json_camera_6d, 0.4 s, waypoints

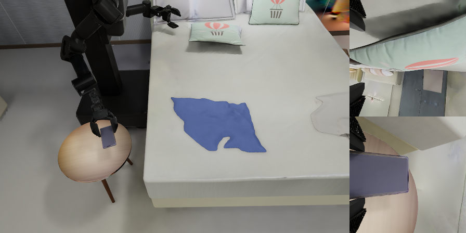R -394 113 1396, 25 95 17, -95 28 -17, 76. L 48 -778 1944, 85 49 -20, 19 -63 -76, 82. Camera 1110, -5 -65 -76
{"right": {"position": [-0.394, 0.113, 1.396], "rotation": [0.205, 0.117, -0.972, -0.945, 0.281, -0.165], "gripper": 0.076}, "left": {"position": [0.048, -0.778, 1.944], "rotation": [0.493, -0.605, 0.625, 0.188, -0.627, -0.756], "gripper": 0.082}}

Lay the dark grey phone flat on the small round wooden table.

{"right": {"position": [-0.471, 0.145, 1.445], "rotation": [0.107, 0.153, -0.982, -0.984, 0.161, -0.082], "gripper": 0.035}, "left": {"position": [0.048, -0.778, 1.944], "rotation": [0.492, -0.606, 0.625, 0.188, -0.627, -0.756], "gripper": 0.082}}
